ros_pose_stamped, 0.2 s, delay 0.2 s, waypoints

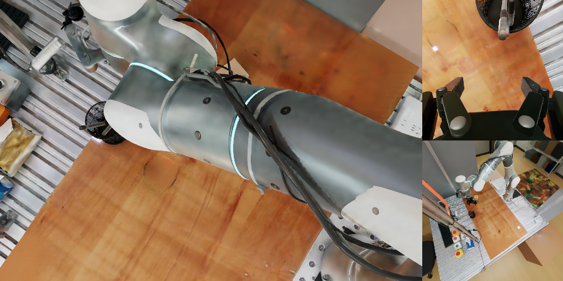R 611 -53 135, -2 9 -100, 88 -46 -6, 76. Camera 350 87 1069, 10 -15 -98, -84 -55 0
pose: {position: {x: 0.6106, y: -0.0533, z: 0.1352}, orientation: {x: -0.855, y: -0.516, z: -0.015, w: 0.047}}
gripper: {position: 0.0760}

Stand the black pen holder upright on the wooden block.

pose: {position: {x: 0.6405, y: 0.0433, z: 0.1600}, orientation: {x: -0.863, y: -0.505, z: -0.002, w: -0.003}}
gripper: {position: 0.0764}
